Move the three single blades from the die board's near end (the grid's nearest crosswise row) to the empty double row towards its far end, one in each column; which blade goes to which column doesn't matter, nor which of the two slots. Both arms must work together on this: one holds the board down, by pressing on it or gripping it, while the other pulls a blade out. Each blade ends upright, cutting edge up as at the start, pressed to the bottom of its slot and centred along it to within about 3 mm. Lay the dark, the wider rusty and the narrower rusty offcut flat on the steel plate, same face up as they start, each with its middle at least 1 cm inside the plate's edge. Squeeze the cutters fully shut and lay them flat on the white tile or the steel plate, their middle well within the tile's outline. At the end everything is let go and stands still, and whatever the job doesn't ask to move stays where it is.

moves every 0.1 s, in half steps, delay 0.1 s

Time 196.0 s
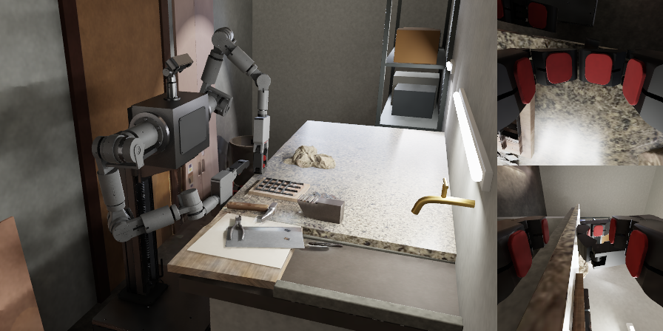C521 R494706753540499592501400499106e385710628 L512712765497599485525515596000e466557800

R511502526e523500498
R511502526
R511504524
R511502526 Le507498513
R511504526 Le507498513
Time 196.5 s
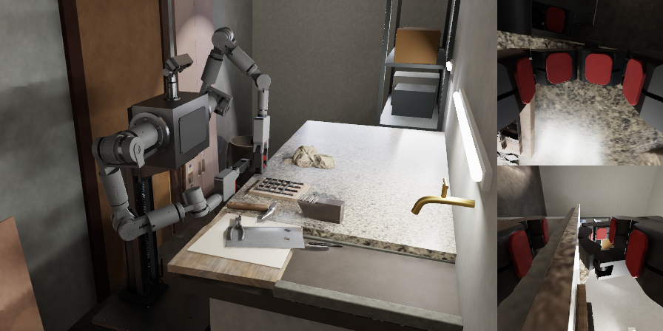C521 R497707759540499592501400499106e389710630 L512712765497599485525515596000e466557800

R511502526e527498497
R511502526e529498492
R513502525
R511502526
R511500526
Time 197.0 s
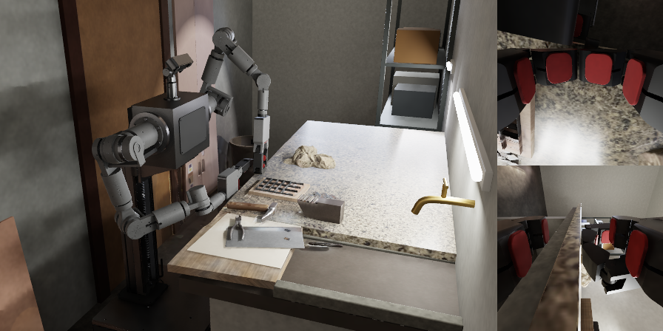C521 R500708767540500592501400499106e395709631 L512712765497599485525515596000e467556801

R510502522e526496495
R509500518e528496488
R508500516
R508500516 Le506498511
R505498509 Le506498511
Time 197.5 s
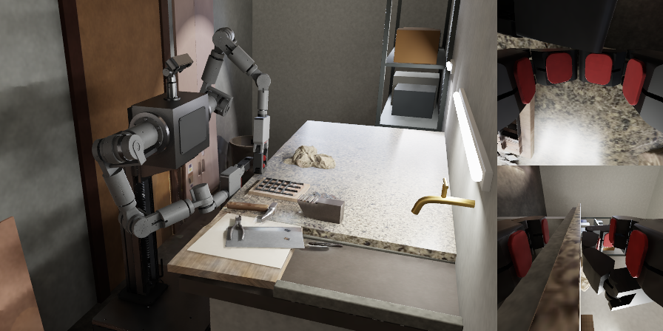C521 R502708771540500592501400499106e400708632 L512712765497599485525515596000e467556801

Re510498492
R500500500499500498460e511498488
R500500500499500498460 L500498500
R500500500500500500460
R500500500500500500460
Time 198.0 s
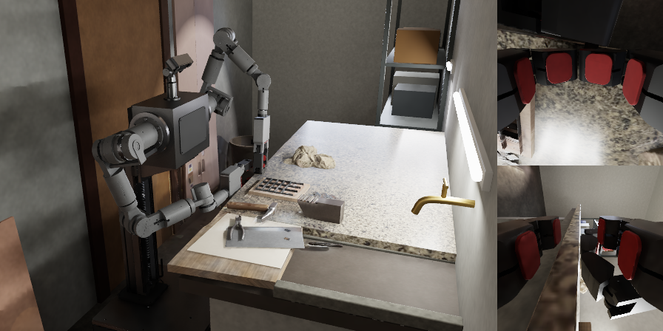C521 R502708773540499592500400499041e402708631 L512712765497599485525515596000e467556803

R500500500500500500496
R500500500500500500473
Re513498483 L500498500
Re516498479
L500496500
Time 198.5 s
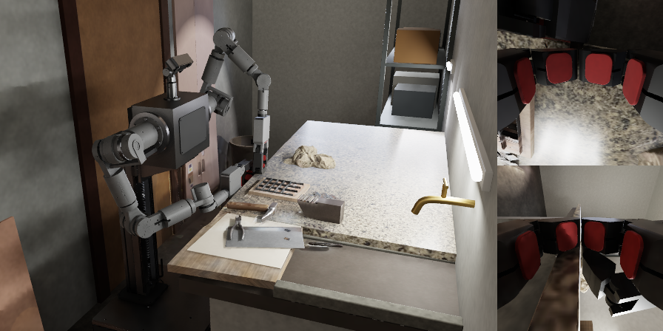C521 R502708772540500592500400500001e402708630 L512712765497599485525515596000e467556803

L500492500
L506484498
R500498500 L511476496e498498511
R500496500e517496481 L513474495e498498511
R500492500e516496479 L512476498
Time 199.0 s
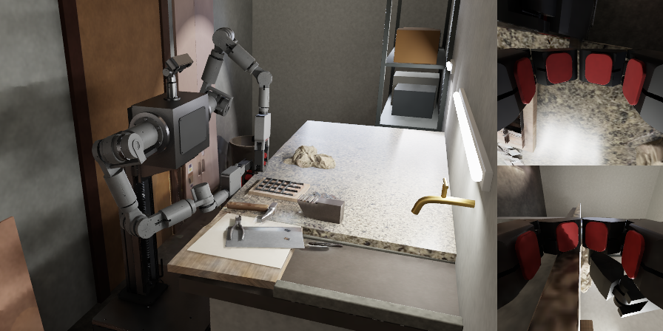C521 R502708772540500592500400500001e403708628 L513708765497599485525515596000e466556803

R499492498 L513476500
R497490497 L513474502
R497490497 L513476502
R499492498 L513478500
R499492498e511498488 L511480500
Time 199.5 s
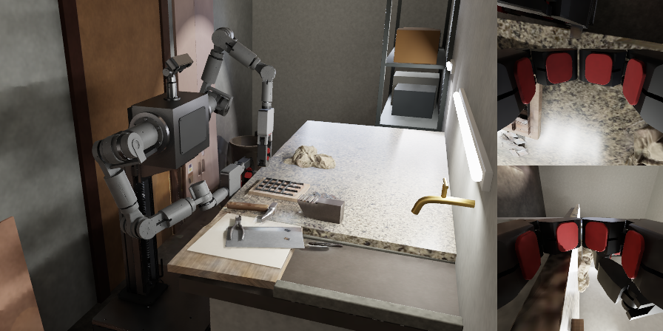C521 R502705772540499592500400499001e405708626 L516702764497599485525515596000e466556804

R497494499e512496485 L508486499
R495472493 L529464498
R493450487 L550438497
R495468491 L531460498
R499494496 L506490500
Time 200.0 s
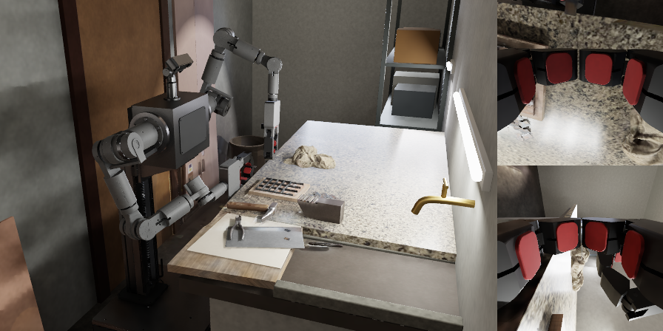C521 R501698770540499592500400499001e405707624 L524693763498599485525515596000e467556804

hold
hold
hold
R492462471501496502499 L525466487504504499540
R486426441501492504499 L553434475507508495540
R492446452501494502499 L534458482504506499540
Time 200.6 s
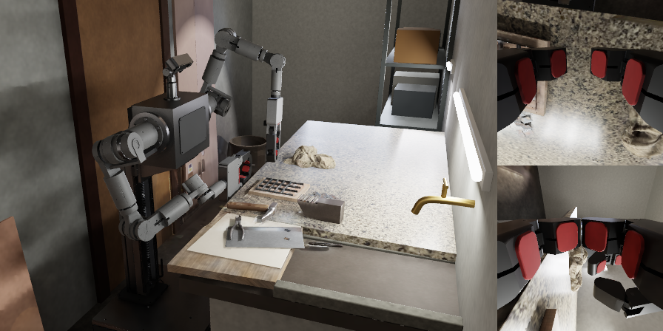C521 R499693766538499593502400499001e405707622 L528687762498599487527514595033e469557802

R494472472 L510488492502504499540
R494480483501498502499 L501500496500502500540
R496478482 L504498494500500500529
R498478482501498502499 L504496494502500499514
R498480482 L504498494
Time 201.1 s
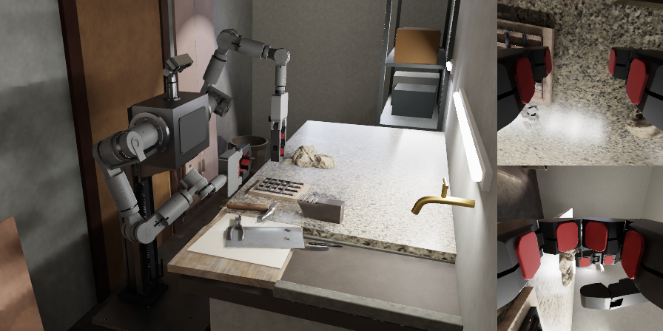C521 R498684759536499593503400498001e406707616 L532683760499599488529512595106e472558799

R498480482501498502499 L504498494
R496478482 L504498494
R501480478499498503499 L504498494500502500500
R503482478499498504499 L504500494
R503482480502498506499e505498496 L502500495
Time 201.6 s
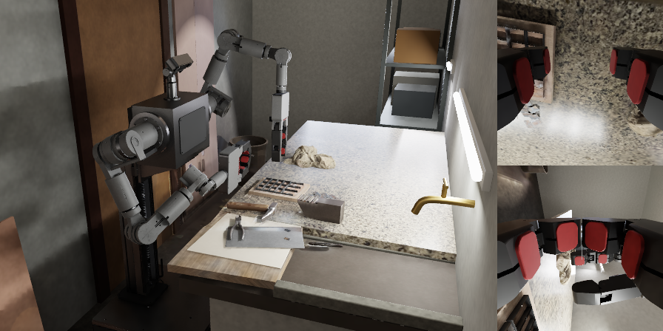C521 R498678753534500594505400498001e409705612 L533683758499599489530511595106e473558798

R505482479e504500499 L502500493502502499500
R505482479501500504499 L504500492
R505482479500500506499 L504500494
R505482477500500506499 L504498494
R503488484 L502498495
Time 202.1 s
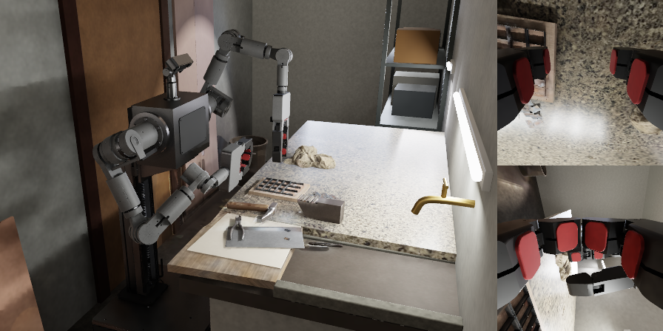C521 R499674748534501594510401497001e411704610 L534683757499599489531510595106e474559796

R505490485501500504499 L506502487502502499500
R508488480502500506499 L511504477
R509486478500500506499 L512504474504504499500
R509486478500500506499 L512502474
R511486477500502506499e508496499 L512504474502504499500
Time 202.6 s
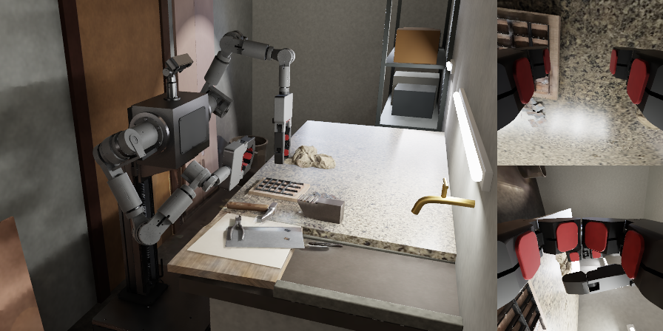C521 R501671743534502594514401497001e413703607 L537683752500600491533508594106e476561792

R510486480501502508499e506498500 L511504477502504499500
R510484480503500508499 L510504475504504499500
R511486477502500506499 L512504474
R506490487 L505502485
R505492485499500504499 L505502485502504499500
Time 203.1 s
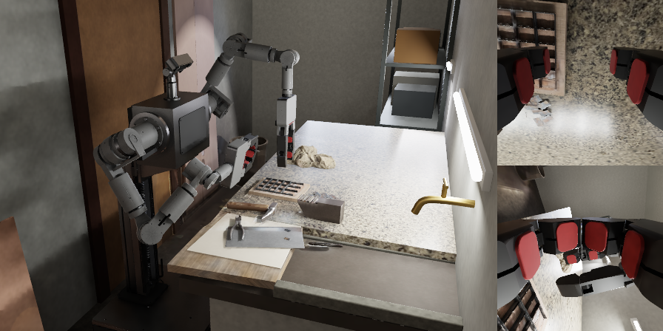C521 R504667737535502594520402495001e415702605 L540684746500600493536506593106e480564786

R508490480500500506499 L512502479
R508490476500502506499e506496494 L512504474502504499500
R508488476503502508499e505498496 L512504474503504497500
R509488478503502508499 L512504474e520512491
R509488478500500506499 L512504474502504499500e525514493
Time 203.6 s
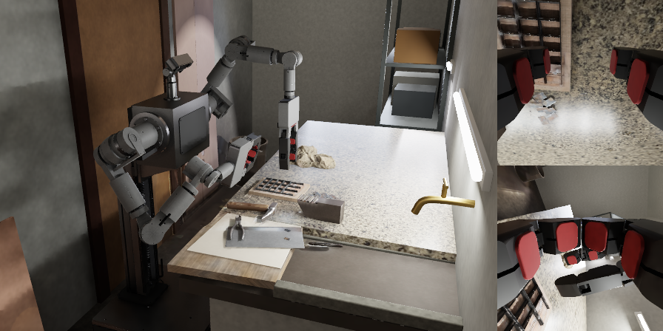C521 R507665731536504593526404494001e417700603 L543685738502600495539503592106e483568782

R510490475500500506499 L513504476504504499500
R508488476501502508499 L511504477
R508492474501502508499 L511508477502502499500
R508494474502502506499 L511510477502504499500
R508494474502502506499 L510510475
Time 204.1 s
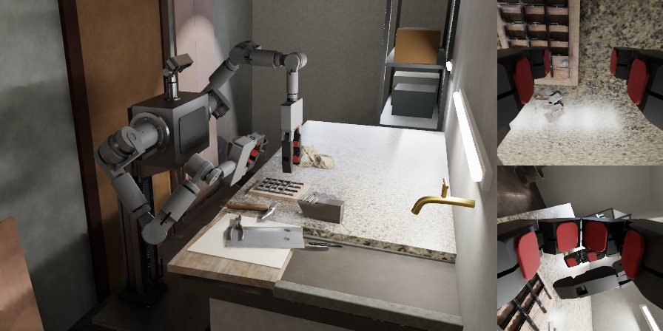C521 R509662725537505593532405493001e419698599 L546686732503600497542501591106e488573778

R508496474501502508499 L510510475502502499500
R505496479500502506499 L509508482
R503498480502502506499e496502499 L507512485e522516496
R504502475502502506499e493504498 L509516484502502499500e524518496
R505502473502502506499 L509520484
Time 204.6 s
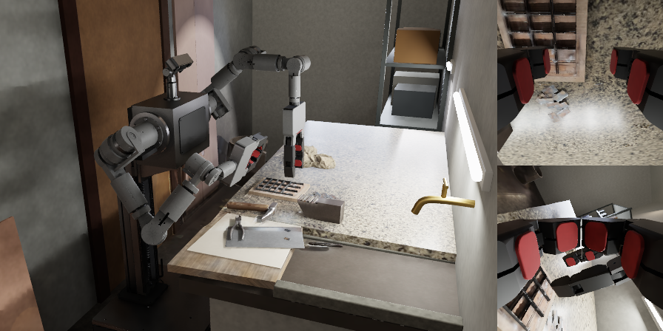C521 R511662719538506592536407491001e419697597 L548689727503600498543500590106e492577774

R505502473503502508499 L509520484
R505502473503502508499 L509520482
R503502473500502506499 L509520482
R503502471500504506499 L505512490
R503504471502504506499 L501504497
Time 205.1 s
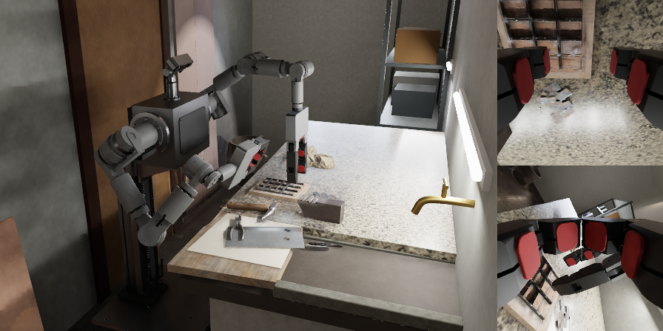C521 R512663712540508591542410489001e417697594 L551693723504600499544500590106e496582772

R503506473502502506499
R501508474503502508499
R503506471503504508499
R503506473502504506499
R503508473502504506499
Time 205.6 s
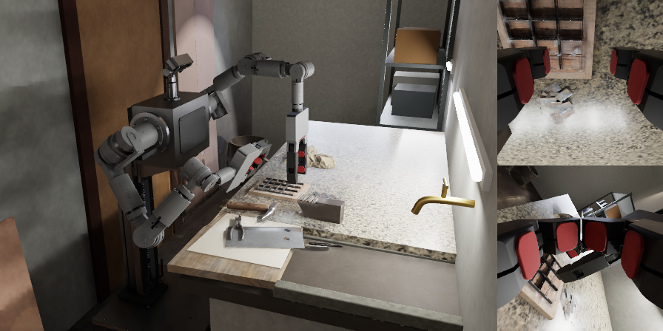C521 R513664703543508590547413486001e414697590 L551694723503600499544500590106e496583772

R501506474502502506499
R503506471502502506499
R503506471502504506499
R503506471502504506499
R501508474501502508499
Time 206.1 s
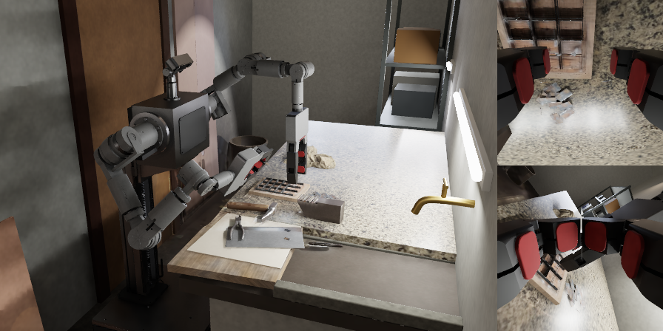C521 R514666697545509589551415483001e411697588 L551694723504600499544500590106e497583772

R501506474501502508499 Le509500507
R503508473502504506499 Le509500507
R503506473502504506499
R501506474502502506499
R503506473502502506499
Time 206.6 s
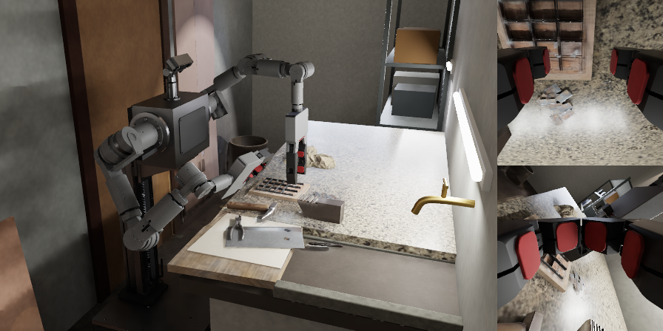C521 R514668690546510588555419480001e408696585 L551694723503600499544499590106e497583772

R503506471502504506499
R503506471502504506499
R501506474502504506499
R501506474503502508499
R503508473503502508499
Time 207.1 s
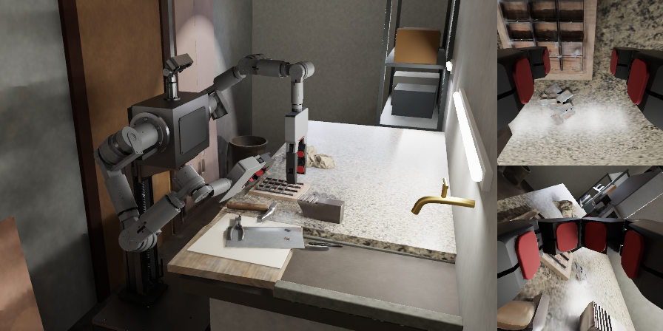C521 R515670683548511587559422477001e405695583 L550694723503600499544499590106e497583772

R503508473502504506499
R501506474500504506499
R503506471500502506499
R501508474502502506499
R503506473502504506499
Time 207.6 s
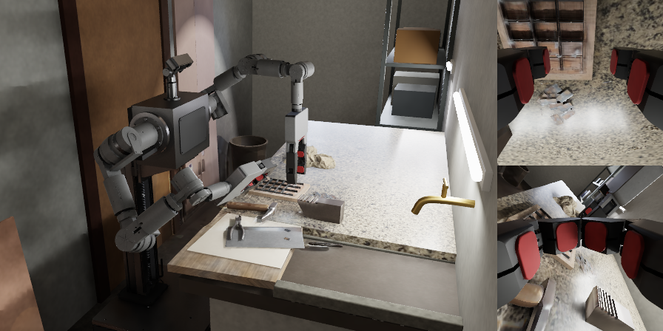C521 R516672675550513586563426475001e403694580 L550694723503600499544499590106e497582772

R503506473502504506499
R503506471502504506499
R501506474503502508499
R503506473503502508499
R503506473502504506499
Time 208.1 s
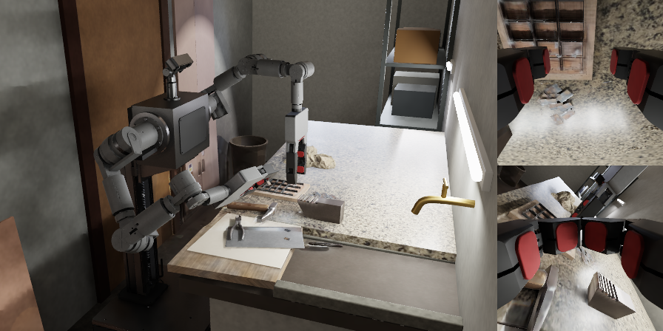C521 R516674668552514584566431471001e401693578 L550694723503600499544499590106e497582772

R501502485
R501504485501502504499
R502506476502502506499
R503508473502502506499
R503506471500504506499
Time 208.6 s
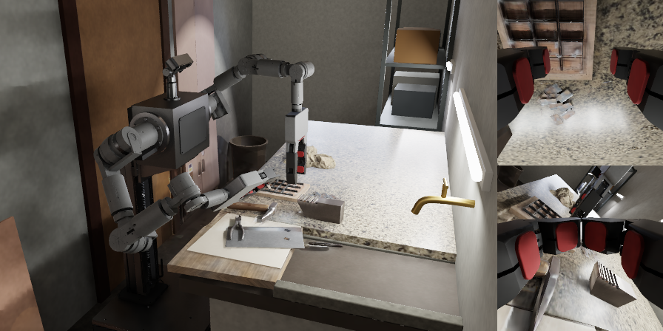C521 R517676662553515583568434469001e400692576 L550694723503600499544499590106e497582772

R503504473500504506499
R503506473502502506499
R503506473502502506499
R503506471502504506499 Le509500507
R503506471502504506499 Le509500507
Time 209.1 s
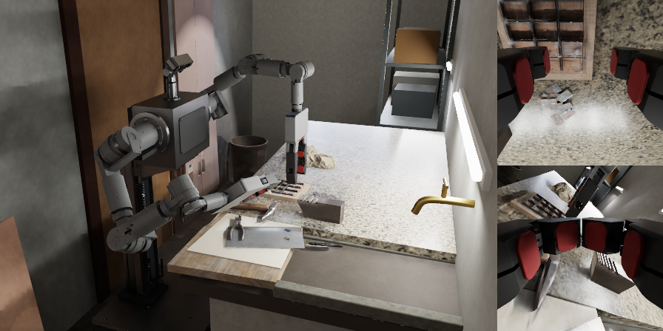C521 R518677655555517582571438466001e399690574 L550694723503600499544500590106e497582772

R501506474502502506499
R503506473503502508499
R504506475502504506499
R503504473502504506499
R503506471502504506499
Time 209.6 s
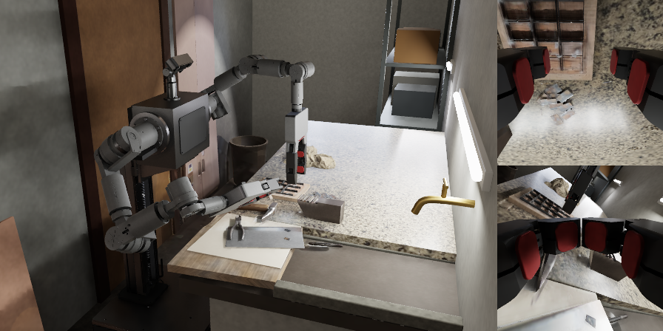C521 R519679648556519581573443463001e398689572 L550694723503600499544499590106e498582773

R501508472503504508499
R503506473502502506499
R503506473502502506499
R503504473502504506499
R503506473500504506499
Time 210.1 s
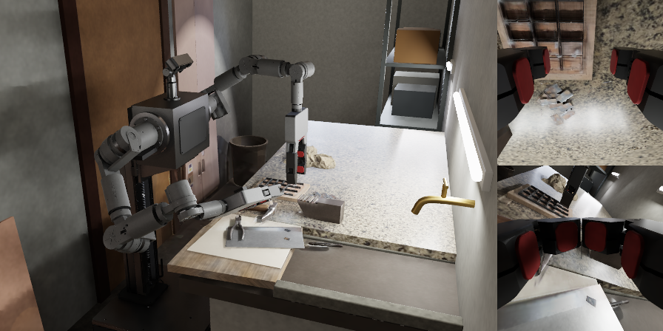C521 R519681641557521579575448459001e397687570 L550694723503600499544499590106e498582773

R503506471500502506499
R503504473502502506499
R503504473502504506499
R503506473502504506499
R503506471502504506499
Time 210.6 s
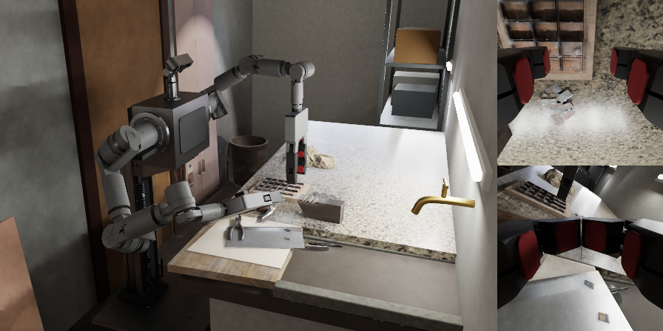C521 R520683634558523578577453457001e397685568 L550694723503600499544499590106e498582773

R501502485
R502506487501502504499
R503510478
R504512475501502504499
R504512475502502506499
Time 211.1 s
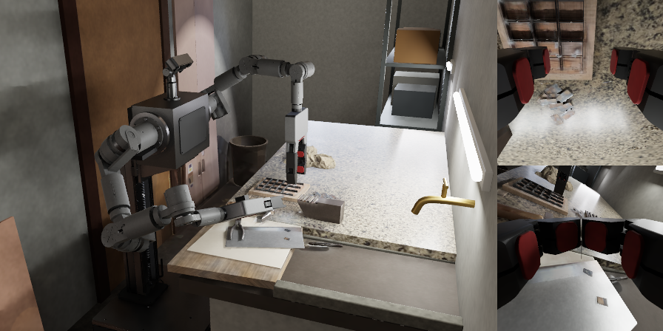C521 R521686628559524577577456454001e397684567 L550694723503600499544499590106e498582773

R503510478
R502506487
R501508491501502502499
R503512490
R503516490
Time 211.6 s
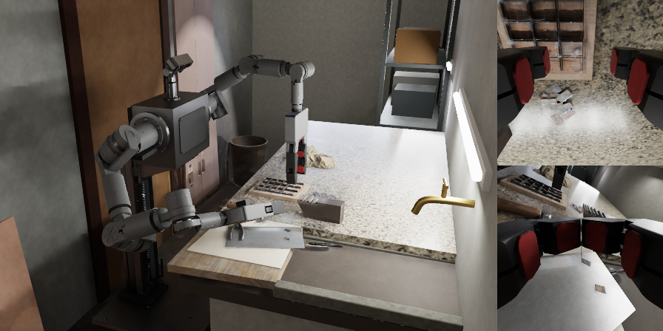C521 R522688623560525576578459452001e398683566 L550694723503600499544499590106e498582773

R501514491
R502512493
R502510493
R502508493
R502508493
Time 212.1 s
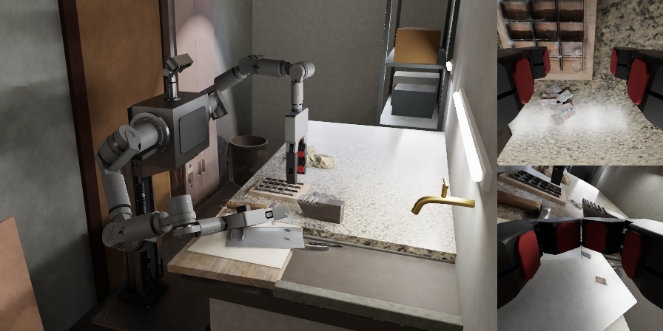C521 R522691621560525576578459452001e398683567 L550694723503600499544499590106e498582773

R501508496
R501506496
R501506496
R501506497
R501504497
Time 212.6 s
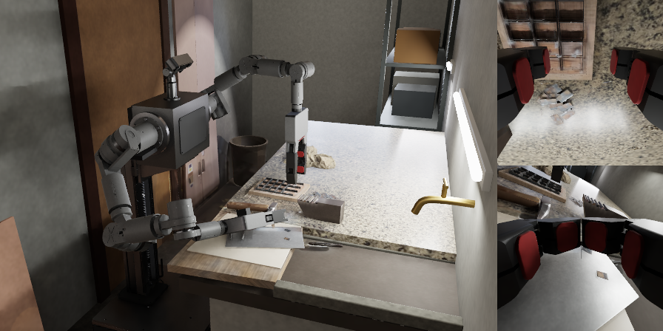C521 R522693620560525576578459452001e398683567 L550694723503600499544499590106e498582773

R501504497
R501504497
R501504497
R501504497
R501502496
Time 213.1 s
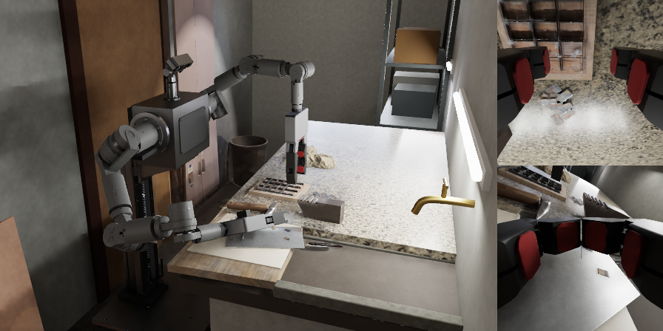C521 R522695620560525576578459452001e399683567 L550694723503600499544499590106e498582773

R501502496
R501504497
R501504497
R501502497
R501504497
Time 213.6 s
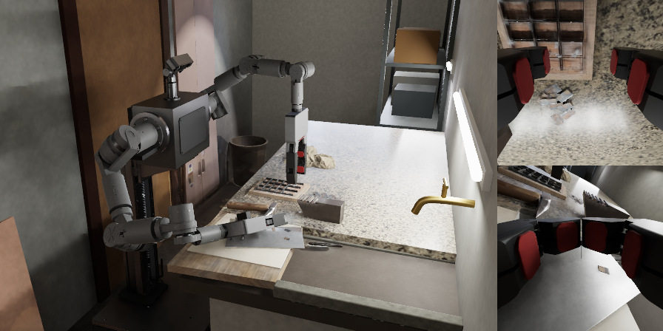C521 R522696619560525576578459452001e399683567 L550694723503600499544499590106e498582773

hold
hold
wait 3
R502496499501500502515
R500492500501500502515
R500484500500500500525
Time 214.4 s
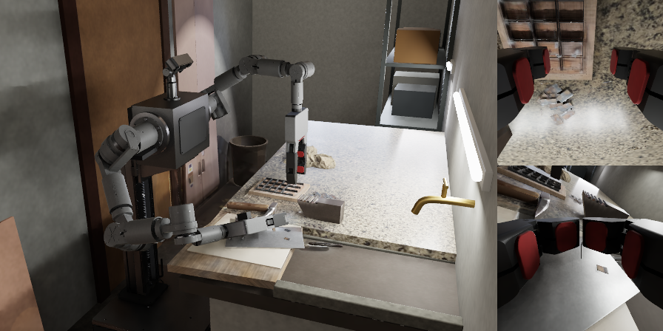C521 R522696618560525576578460452013e399683567 L550694723503600499544499590106e498582773

R500480500500500500505
R502470499500500500521
R500462500500500500526
R495444517498498494540
R490430533497494491540
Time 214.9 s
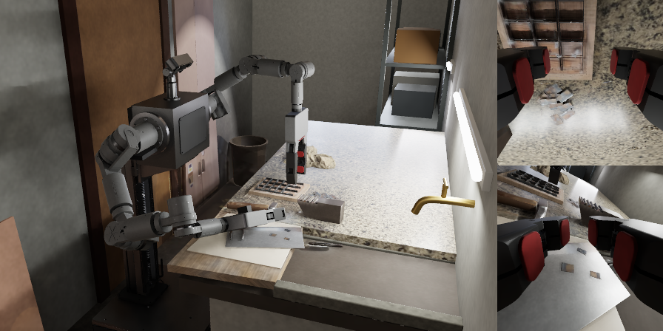C521 R522689619560525576578459452057e400681566 L550694723503600499544499590106e498582773

R492450532499494490532
R493478528499496492528
R492488526500496494510
R492490526498494494500
R494488525497494492500
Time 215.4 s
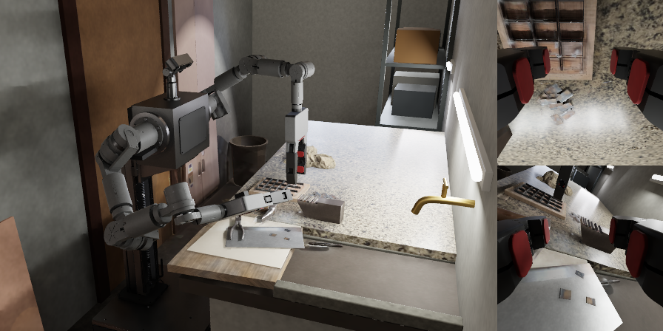C521 R520679626558522578577453457106e400682566 L550694723503600499544499590106e498582773

R494488525499496492500
R494488525499496492500
R494490525498496494500
R494490525498496494500
R494490525499496492500
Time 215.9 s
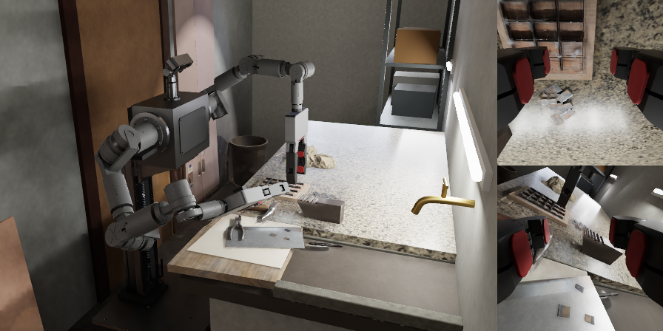C521 R519676633556520580575447461106e400683567 L550694723503600499544499590106e498582773

R492490526499494492500
R492488526500494494500
R494488525498496494500
R494490525497496492500
R494488525499496492500
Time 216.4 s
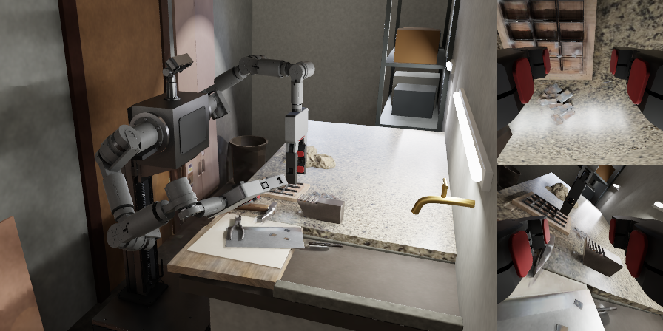C521 R517673640553517583572440465106e401685569 L550694723503600499544499590106e498582773

R494488525500496494500
R492490526497494492500
R492492526497494492500
R494490525497496492500
R494490525498496494500
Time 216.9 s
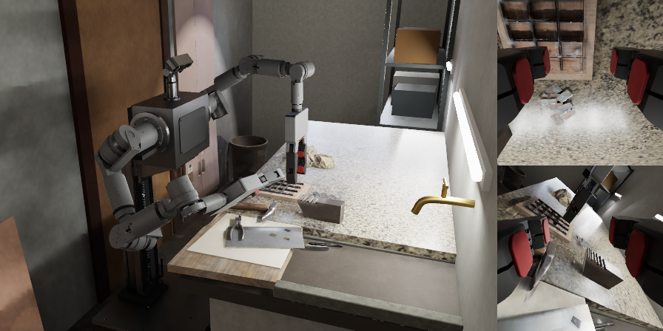C521 R515670647551515585570435469106e402686571 L550694723503600499544499590106e498582773

R494490525498496494500
R493492528497496492500
R493490528497494492500
R494492525497494492500
R494494525497496492500
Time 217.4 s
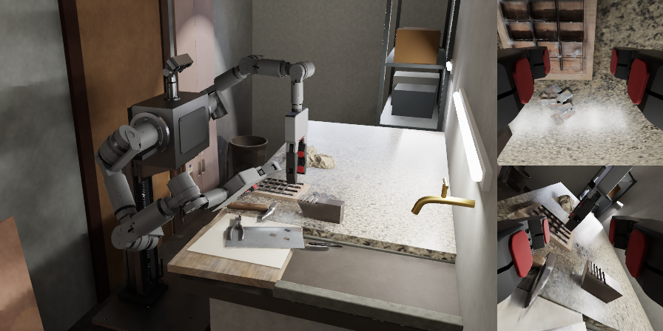C521 R513668654548514587567431473106e404687572 L550694723503600499544499590106e498582773

R493494528497496492500
R493494528495494493500
R495494527495494493500
R494496525495496493500
R494494525495496493500
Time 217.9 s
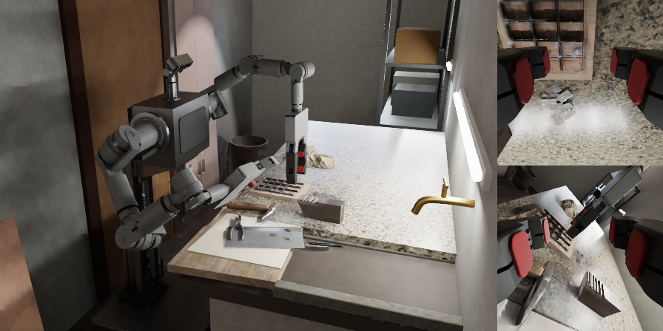C521 R511666661545513588564426479106e406688574 L550694723503600499544499590106e498582773

R493494528495494493500
R493496528497494492500
R495498527495496493500
R495498527494496494500
R494498525494496494500
